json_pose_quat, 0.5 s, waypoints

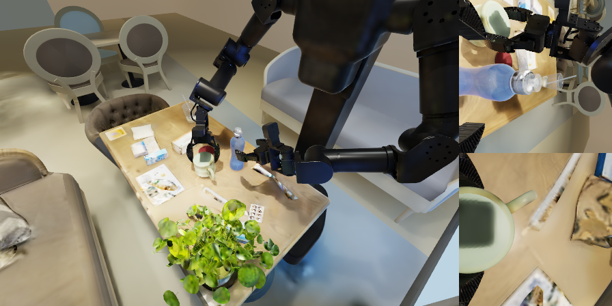R 371 -260 63, 28 31 -91, 73 -69 -1, 101. L 234 -126 182, -10 -92 -39, -99 11 0, 105. Camera 709 308 752, -48 -54 -69, -75 66 0
{"right": {"position": [0.371, -0.260, 0.063], "rotation": [0.088, -0.897, -0.385, -0.196], "gripper": 0.101}, "left": {"position": [0.234, -0.126, 0.182], "rotation": [0.411, 0.557, -0.621, 0.369], "gripper": 0.105}}

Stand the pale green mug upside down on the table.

{"right": {"position": [0.369, -0.262, 0.052], "rotation": [0.086, -0.898, -0.385, -0.196], "gripper": 0.070}, "left": {"position": [0.233, -0.126, 0.182]}}
